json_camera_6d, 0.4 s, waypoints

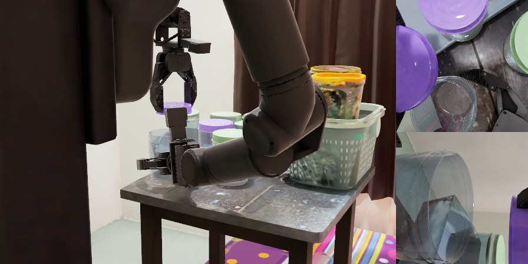R -86 75 1308, -30 4 95, 95 -7 30, 108. L -62 -53 1328, 0 97 23, -76 15 -63, 89. Camera 405, 0 -97 -23
{"right": {"position": [-0.086, 0.075, 1.308], "rotation": [-0.082, -0.997, 0.017, 0.951, -0.073, 0.301], "gripper": 0.108}, "left": {"position": [-0.062, -0.053, 1.328], "rotation": [0.648, 0.171, -0.743, -0.762, 0.151, -0.630], "gripper": 0.089}}

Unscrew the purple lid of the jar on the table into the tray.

{"right": {"position": [-0.065, 0.088, 1.249], "rotation": [-0.082, -0.996, 0.018, 0.950, -0.073, 0.304], "gripper": 0.108}, "left": {"position": [-0.045, -0.059, 1.411], "rotation": [0.527, 0.192, -0.827, -0.850, 0.115, -0.515], "gripper": 0.070}}
